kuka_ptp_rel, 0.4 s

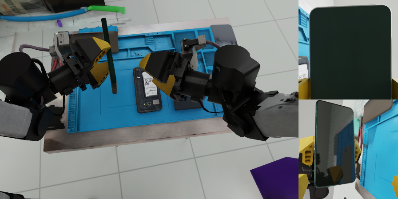R joints 38 106 41 50 -28 69, 317 37 131, 38 90 -22, 13 -29 -95, 93. L joints -8 104 23 76 44 -78, 355 147 136, 62 -78 -7, -7 -14 99, 82. Camera 66 31 556, 40 2 -92, 3 -100 -1

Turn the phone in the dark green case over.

R: PTP_REL {A1 4.83, A2 9.88, A3 0.38, A4 21.34, A5 3.51, A6 11.33}
R: GRIP(93.6)
L: PTP_REL {A1 -0.85, A2 2.45, A3 0.69, A4 4.53, A5 -1.16, A6 -3.19}
L: GRIP(41.6)
